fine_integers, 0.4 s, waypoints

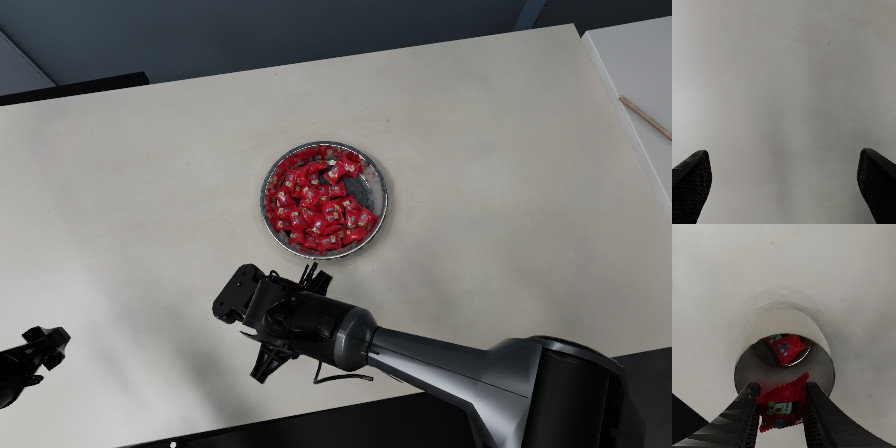R 176 9 108, 0 -1 -100, 72 -69 1, 24. L 202 367 160, 42 4 -91, 40 -90 14, 84. Camera 115 -43 760, 31 -5 -95, -18 -98 -1
17572,887,10778,28827,12230,-149,2427,20220,36654,15984,29422,6741,6604,8364

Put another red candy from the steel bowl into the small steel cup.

17507,535,8056,28874,12109,-205,1972,20194,36655,15974,29434,6749,6598,8404
